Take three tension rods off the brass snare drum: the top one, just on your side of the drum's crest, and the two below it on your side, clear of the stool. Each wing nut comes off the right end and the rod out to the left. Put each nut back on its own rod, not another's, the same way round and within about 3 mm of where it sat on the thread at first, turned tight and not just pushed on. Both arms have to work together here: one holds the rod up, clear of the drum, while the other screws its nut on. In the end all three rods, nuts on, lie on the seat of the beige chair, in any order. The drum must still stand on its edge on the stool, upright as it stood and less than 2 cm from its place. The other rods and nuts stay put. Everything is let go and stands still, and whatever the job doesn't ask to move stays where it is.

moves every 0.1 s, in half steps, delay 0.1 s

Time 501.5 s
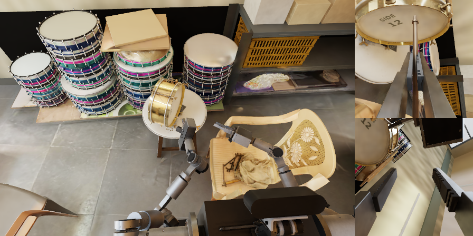C555 R552718394413498549464435433044e650751299 L512742419491536593525411537005e484746294

hold
L507508501499502502496e501500498
L528530500494510508496e504500498
L558562499487522515496e508500496
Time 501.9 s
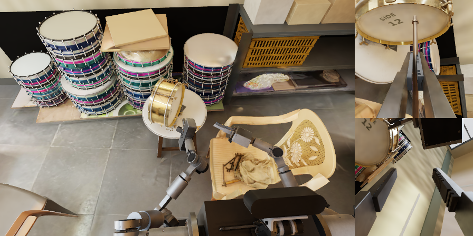C555 R552718394413498549464435433044e650751299 L514745419492537592529412538005e485746294

L583590494483534523496e511500493
L601614486480542527496e514500493
L613634472478548529495e515498494
L618644456478552529496e516498493
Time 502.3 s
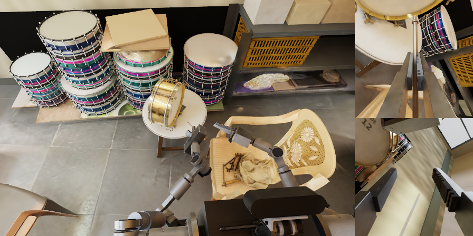C555 R552718394413498549464435433044e650751299 L532765417508548587553424537005e487746293

L619650440478554526496e518498491
L616648425481554523496e519498493
L605640413483554520496e518498491
L593628409484550516496e518498491
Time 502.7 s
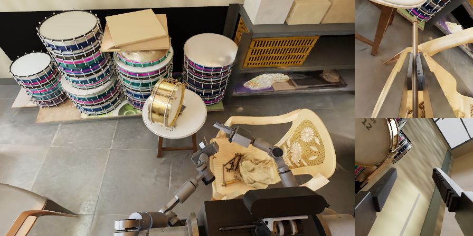C555 R552718394413498549464435433044e650751299 L556797403529564571579442520005e490746292

L579610410487544510496e516496493
L564592415491538508496e514498493
L549574426493530505496e511498493
L535552446496522502496e510498495
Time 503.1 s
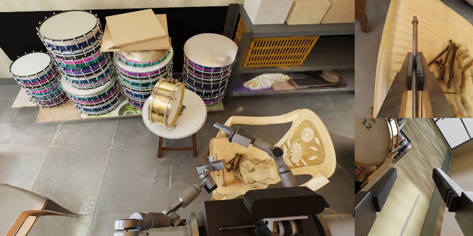C555 R552718394413498549464435433044e650751299 L572820385543573554587450498005e494745290

L520530467497512500496e505498497
L508510488e503500500
hold
hold
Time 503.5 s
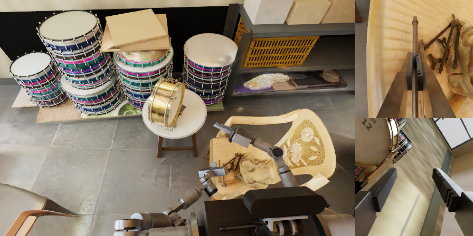C555 R552718394413498549464435433044e650751299 L575826379546574549587451492005e495745289

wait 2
L501502498
L501504498
L502504501
L502504501
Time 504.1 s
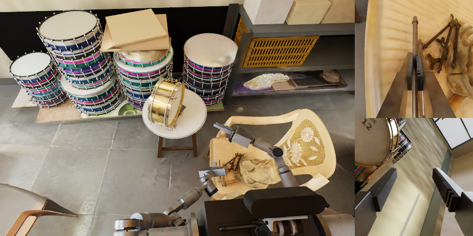C555 R552718394413498549464435433044e650751299 L576826379547574549587451491005e495745289

L502504501
L500504500
L500506500
L501506498
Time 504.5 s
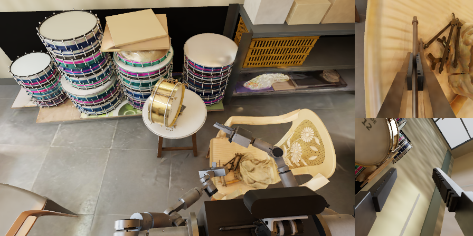C555 R552718394413498549464435433044e650751299 L576827379547574549587451491005e495745290

L501504498
L502504501
L502506501
L501504498
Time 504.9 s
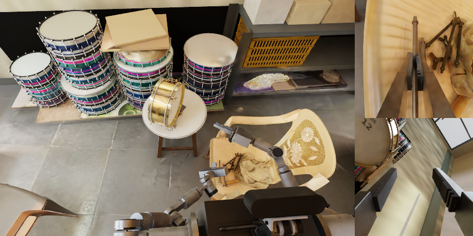C555 R552718394413498549464435433044e650751299 L576828379547574549587451491005e496744290

L500502500
L500504500e494498510
L500506500e492498512
L499506502
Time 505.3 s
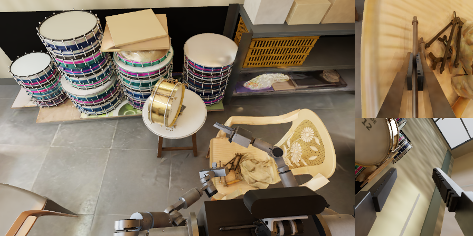C555 R552718394413498549464435433044e650751299 L577828379547574549586450492005e496744291

L500506500
L500504500
L497504500
L500504500
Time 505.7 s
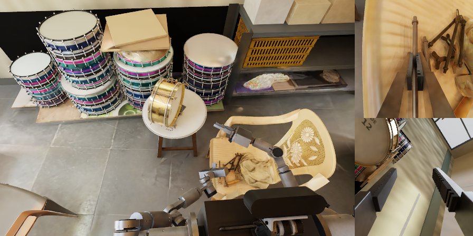C555 R552718394413498549464435433044e650751299 L576830379547574549587451491005e496744292

L500506500
L500504500
L500504500
L500506500
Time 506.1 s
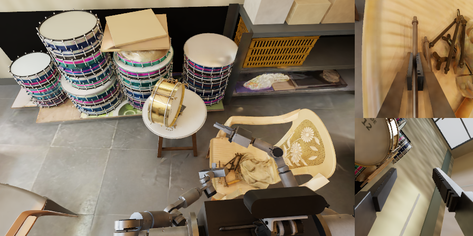C555 R552718394413498549464435433044e650751299 L576830379547574549587451492005e496743293

L500506500
L500500500
L500500500
hold
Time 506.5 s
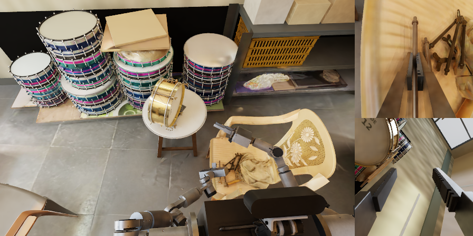C555 R552718394413498549464435433044e650751299 L577830379547573549586450492005e496743293

hold
hold
hold
L500500500500500500514
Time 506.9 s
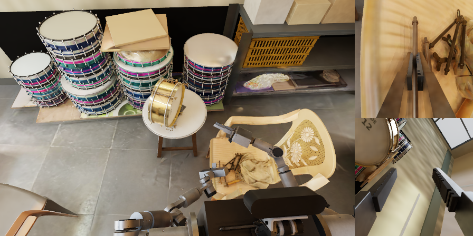C555 R552718394413498549464435433044e650751299 L577831379547573549586450492005e496743293

L500500500500500500510
L500500500500500500505
hold
hold
